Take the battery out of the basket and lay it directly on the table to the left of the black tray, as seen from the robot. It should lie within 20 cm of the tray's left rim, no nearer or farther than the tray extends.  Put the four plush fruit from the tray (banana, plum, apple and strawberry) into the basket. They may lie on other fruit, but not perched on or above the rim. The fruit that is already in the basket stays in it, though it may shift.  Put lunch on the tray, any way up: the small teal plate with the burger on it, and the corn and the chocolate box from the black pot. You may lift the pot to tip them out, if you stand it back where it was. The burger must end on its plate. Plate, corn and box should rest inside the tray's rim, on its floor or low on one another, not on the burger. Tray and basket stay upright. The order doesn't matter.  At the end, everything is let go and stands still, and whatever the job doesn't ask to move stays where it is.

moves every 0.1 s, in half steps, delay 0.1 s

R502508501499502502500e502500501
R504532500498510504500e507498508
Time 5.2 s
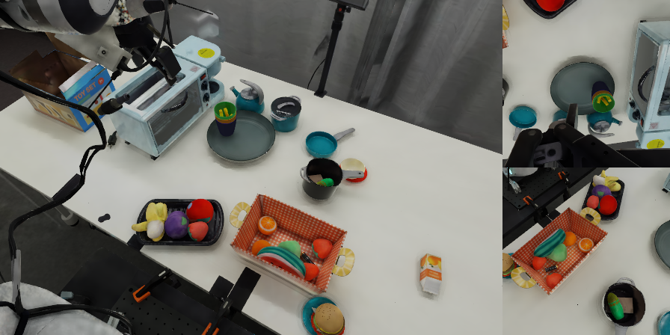C553 R445607390506596527417490555088e421538254

R508568498496522507500e514496516
R512612495493534512500e524496527
R513652489492546514500e534494539
R512684477490554515500e540494549
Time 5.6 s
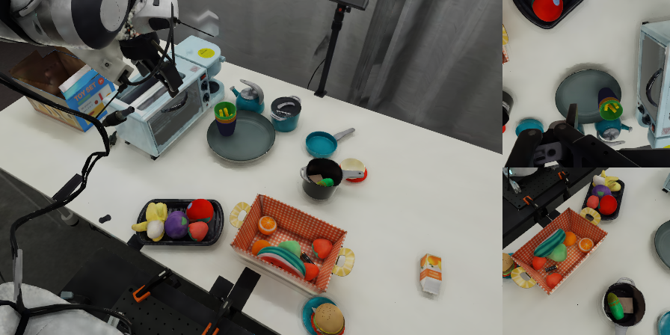C553 R446619389504597523426487566088e423538257

R509708462487562516500e541496558
R501720444485566515500e541498563
R492720426484568514500e538500565
R486714408483568511500e534502568
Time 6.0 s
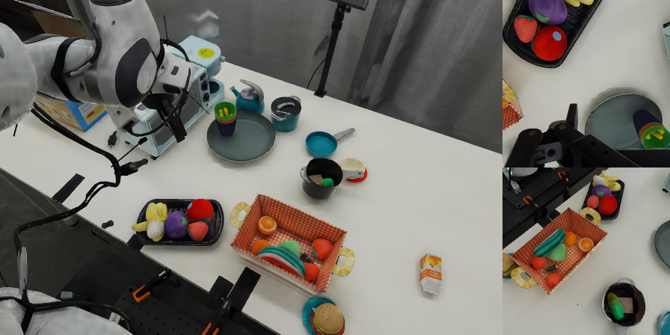C553 R447647383502599516448488585088e428537264

R481698397482568508500e529506565
R480678389484564505500e523506562
R479652391486558504500e518508555
R481624399488550501500e513508548
